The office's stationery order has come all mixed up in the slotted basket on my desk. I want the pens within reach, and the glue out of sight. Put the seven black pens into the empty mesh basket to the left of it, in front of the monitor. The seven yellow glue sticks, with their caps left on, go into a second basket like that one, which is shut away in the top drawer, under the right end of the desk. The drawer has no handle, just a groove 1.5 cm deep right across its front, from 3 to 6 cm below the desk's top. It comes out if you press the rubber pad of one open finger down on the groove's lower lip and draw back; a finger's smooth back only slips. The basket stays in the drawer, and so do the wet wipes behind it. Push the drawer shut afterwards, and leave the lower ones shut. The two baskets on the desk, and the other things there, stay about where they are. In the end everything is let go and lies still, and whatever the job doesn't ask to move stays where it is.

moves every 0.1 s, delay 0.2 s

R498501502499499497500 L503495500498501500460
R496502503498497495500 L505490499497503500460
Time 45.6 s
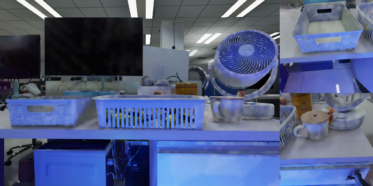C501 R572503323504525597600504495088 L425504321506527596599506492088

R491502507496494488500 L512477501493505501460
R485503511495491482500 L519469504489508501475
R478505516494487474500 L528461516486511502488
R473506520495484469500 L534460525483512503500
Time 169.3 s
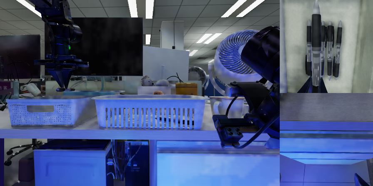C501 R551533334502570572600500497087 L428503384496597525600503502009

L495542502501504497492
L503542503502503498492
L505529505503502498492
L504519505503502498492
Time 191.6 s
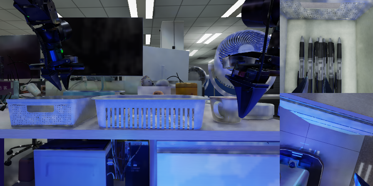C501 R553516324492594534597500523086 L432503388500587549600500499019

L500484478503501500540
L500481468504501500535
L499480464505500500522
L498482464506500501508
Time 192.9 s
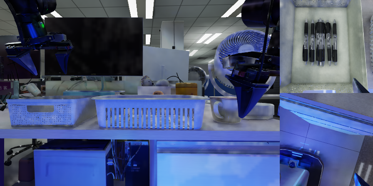C501 R553516324492594534597500523086 L432492368502583556600500497086

hold
hold
hold
hold
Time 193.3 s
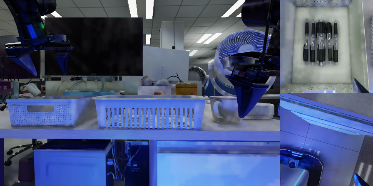C501 R553516324492594534597500523086 L432492368501583556600500497086

hold
hold
hold
hold
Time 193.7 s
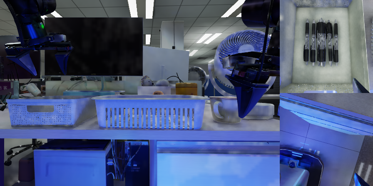C501 R553516324492594534597500523087 L432492368501583556600501497086

hold
hold
hold
hold
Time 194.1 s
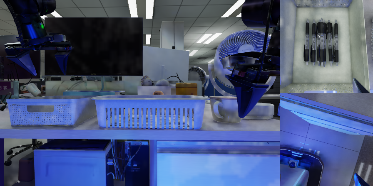C501 R553515324492594534597500523087 L432492368501583556600501497086

hold
hold
hold
hold
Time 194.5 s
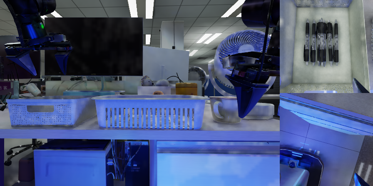C501 R553515324492594534597500523087 L432492368501583556600501497086

done
